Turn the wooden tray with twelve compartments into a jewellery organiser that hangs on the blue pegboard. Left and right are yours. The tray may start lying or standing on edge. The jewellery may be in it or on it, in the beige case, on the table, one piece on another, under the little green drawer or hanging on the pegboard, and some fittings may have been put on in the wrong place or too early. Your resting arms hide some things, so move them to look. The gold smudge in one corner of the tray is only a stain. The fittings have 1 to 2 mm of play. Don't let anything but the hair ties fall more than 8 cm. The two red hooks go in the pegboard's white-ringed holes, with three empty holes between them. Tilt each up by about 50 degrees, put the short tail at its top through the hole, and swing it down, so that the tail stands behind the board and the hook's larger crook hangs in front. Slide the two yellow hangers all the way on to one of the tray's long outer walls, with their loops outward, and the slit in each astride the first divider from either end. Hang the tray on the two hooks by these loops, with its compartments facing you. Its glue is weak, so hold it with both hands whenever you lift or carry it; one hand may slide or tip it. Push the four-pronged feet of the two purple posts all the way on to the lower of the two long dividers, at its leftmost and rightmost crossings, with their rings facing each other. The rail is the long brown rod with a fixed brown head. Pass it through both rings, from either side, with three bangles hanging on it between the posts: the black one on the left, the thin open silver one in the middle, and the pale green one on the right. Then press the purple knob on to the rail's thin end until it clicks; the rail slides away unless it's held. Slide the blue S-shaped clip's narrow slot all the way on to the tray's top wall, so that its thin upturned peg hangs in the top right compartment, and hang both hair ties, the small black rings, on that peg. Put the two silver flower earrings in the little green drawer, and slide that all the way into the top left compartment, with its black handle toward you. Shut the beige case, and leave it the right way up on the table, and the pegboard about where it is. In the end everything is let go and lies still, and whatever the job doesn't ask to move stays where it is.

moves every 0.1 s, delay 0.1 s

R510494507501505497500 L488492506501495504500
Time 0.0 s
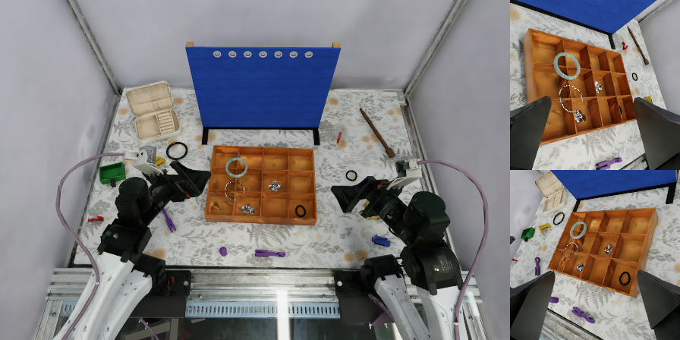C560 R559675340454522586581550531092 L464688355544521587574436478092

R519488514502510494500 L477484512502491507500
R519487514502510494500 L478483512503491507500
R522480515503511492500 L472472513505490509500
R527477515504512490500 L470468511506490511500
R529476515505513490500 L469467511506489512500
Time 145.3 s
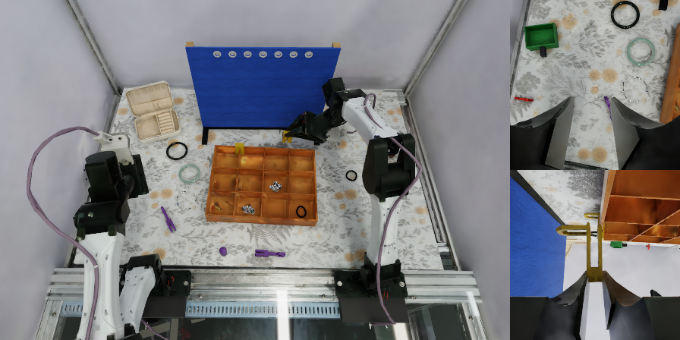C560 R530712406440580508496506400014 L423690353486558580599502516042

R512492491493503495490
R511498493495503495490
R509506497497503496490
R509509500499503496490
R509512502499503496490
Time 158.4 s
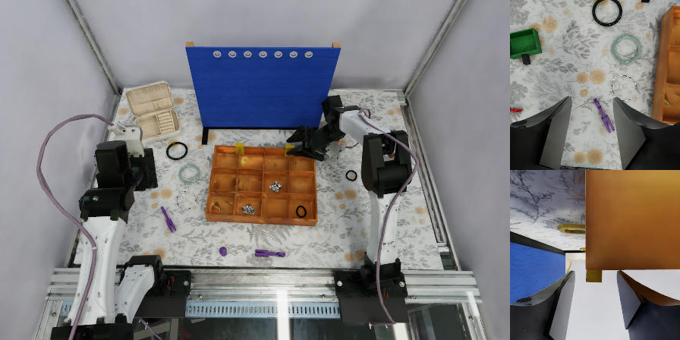C560 R533732404441581504494501400047 L431691360498563577600501501047

R511471500503499499500 L540478531506520500500
R515459502508498498500 L541479530506520499500
R519450504511497498500 L542480529506520499500
R521444504515496496500 L544482527506520499500
R522442503519495495500 L546483525506520499500
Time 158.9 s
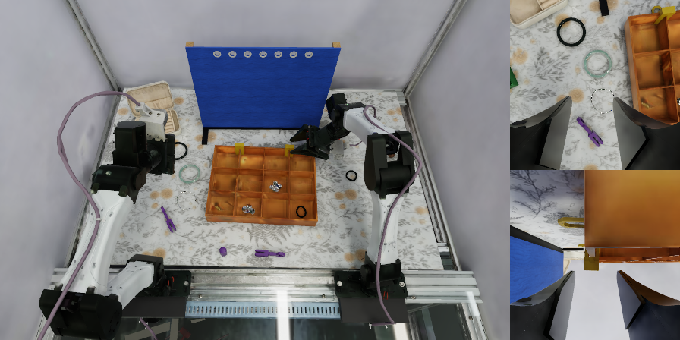C560 R537726403442581505496503400047 L445688370516563576598500479047

R523446501520494494500 L549483524506520499500
R518459500516495494500 L537484518506516499500
R519465498515495493500 L538485516506515498500
R521467497515495492500 L540486515506516498500
R524463497518495492500 L549486517506518498500
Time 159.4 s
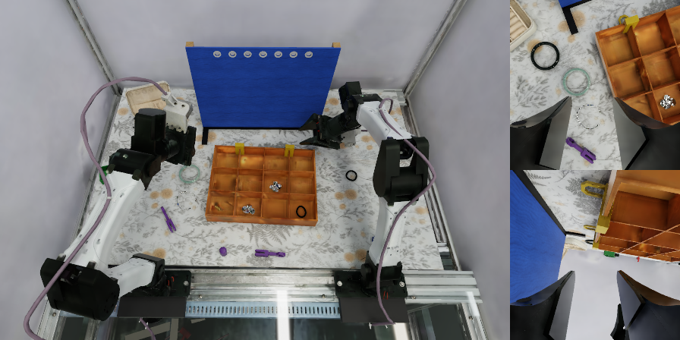C560 R543715404444582515504520402047 L459687376530562573593500462047

R520466497515496493500 L539487514505515498500
R521466495516496492500 L540489512505515498500
R520469495516496491500 L542488510505515498500
R523470493517495490500 L551488511506518497500
R520473495514497492500 L541489509505515498500
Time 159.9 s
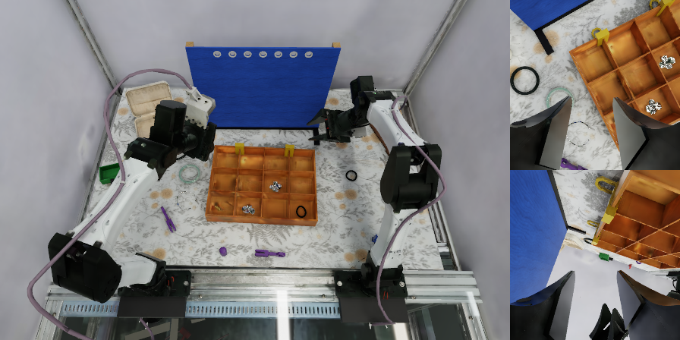C560 R549707403448582525511535407047 L474688380543561567585499447047

R521471496515497491500 L540490508505514497500
R521472496516496490500 L543489506505515497500
R524471494517495489500 L552489506506517497500
R520474495515497490500 L542490505505514497500
R521472495516497490500 L541492502505514497500
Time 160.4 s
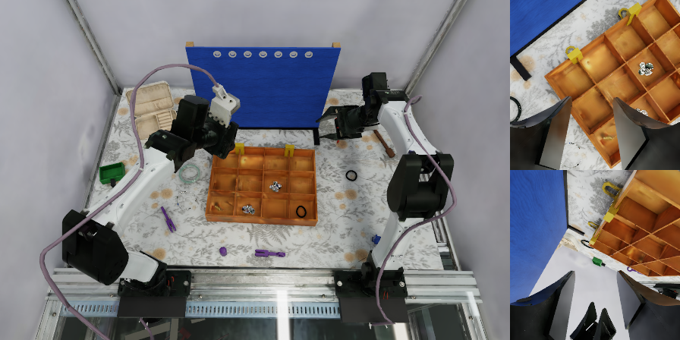C560 R556700401453582534519546413047 L488689382553560559575499434047

R521473494516496489500 L543492501505514497500
R524471494518496488500 L552493499505517497500
R521474497515497489500 L543492499504514497500
R522473496516497488500 L541494498504514497500
R522473496517497487500 L542494496504514496500
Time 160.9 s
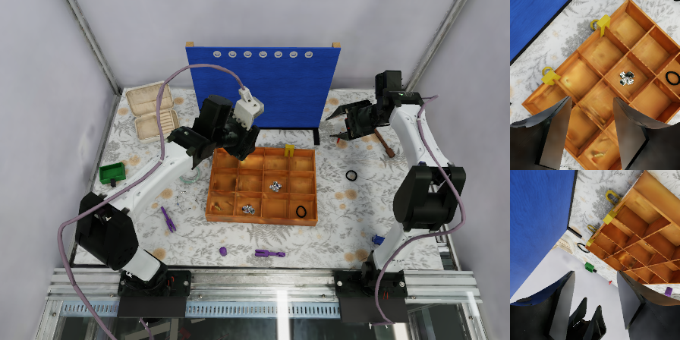C560 R561695399459581542528555421047 L501691382561560552566499425047

R525471494518497486500 L551494494505516496500
R521474495516498489500 L542494494504514496500
R522473496516498488500 L542496493504513497500
R522474496516497487500 L542495492504513496500
R525474494517497485500 L551496490505516496500
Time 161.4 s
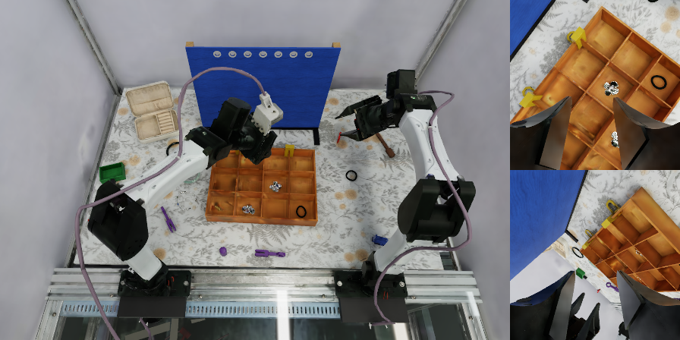C560 R568689396465579550537561430047 L514694380568559544555499417047

R521476496515498487500 L541495491504513496500
R522474495516498486500 L540497490504513496500
R522474495516498485500 L540497488504513496500
R526474493517498484500 L549497485504516495500
R522476495515499487500 L541496487503514496500
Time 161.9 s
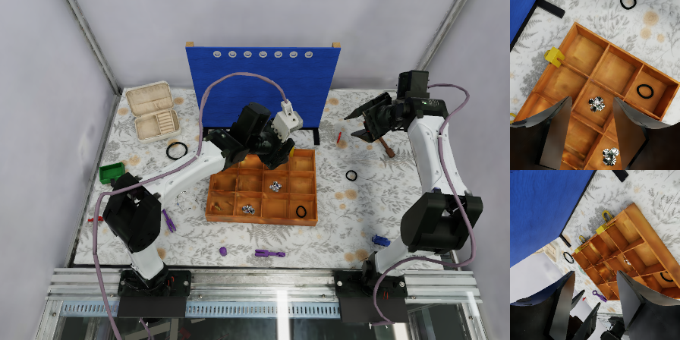C560 R574684392471577557548563439047 L528697376574558535543499410047

R522475495516499486500 L540498485503513496500
R523475495516499484500 L539499484503513496500
R525475492516499482500 L546500480503515495500
R522476495514500485500 L538498482503513496500
R522474495515500485500 L537500481503513496500
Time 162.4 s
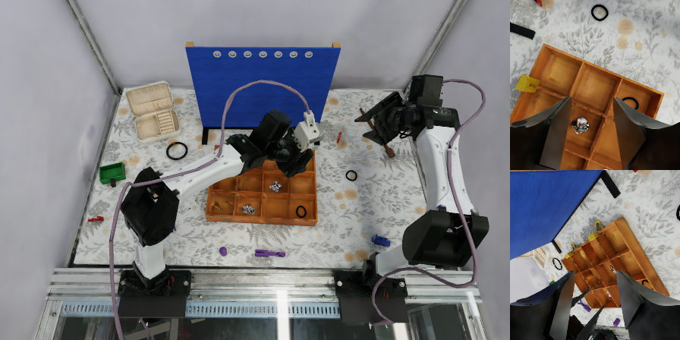C560 R580679388479573565558563448047 L542702370578557524531498405047

R523475494515500484500 L537500480503513495500
R526475491515500482500 L544501477503514495500
R522476494513501485500 L537500479503513495500
R522474494514500484500 L536502477502513496500
R523475493514500483500 L535501476502513495500
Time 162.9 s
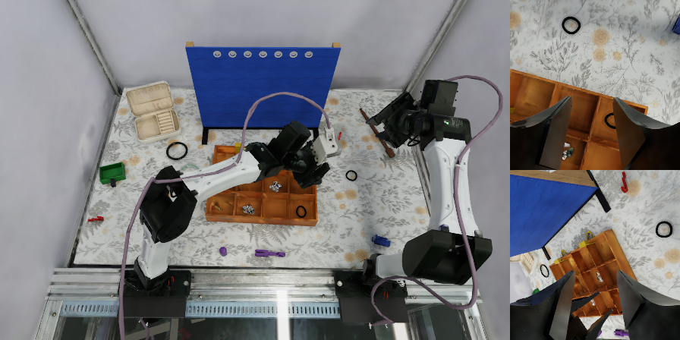C560 R585675384487569572567559456047 L552707363581557515520498402047

R527475491514501481500 L541502473503514495500
R522476493513501484500 L534501476503512495500
R522474492513502483500 L533503473502513496500
R523475491513502482500 L532503473502513495500
R526475488513502480500 L537505470502514495500
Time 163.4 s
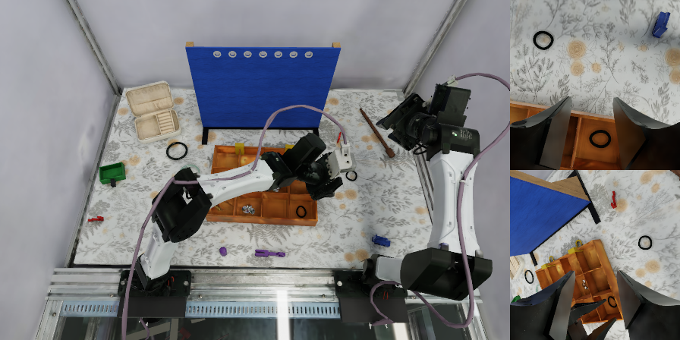C560 R591671380495564577576552462047 L562711355583556506508498400047

R522476492512502483500 L531503474502512495500
R522474492512502482500 L531505471502512495500
R522475491512503482500 L530504470502512495500
R526475487512503480500 L535505467502513494500
R522477490511504483500 L529502472501511495500
